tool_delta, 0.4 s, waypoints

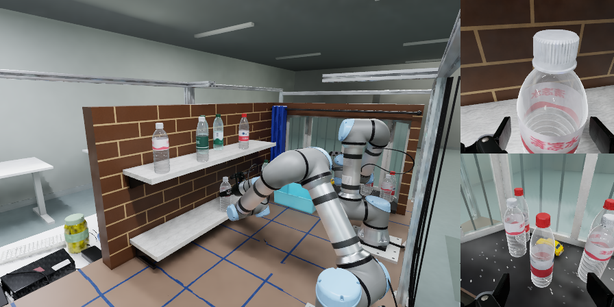R 764 510 1739, 21 42 88, 97 0 -23, 87. L -27 546 1338, -58 42 69, 77 0 64, 88. Camera 774, 0 22 97, 100 0 0

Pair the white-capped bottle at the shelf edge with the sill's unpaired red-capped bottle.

R500500500500500500499 L514499418500500500500
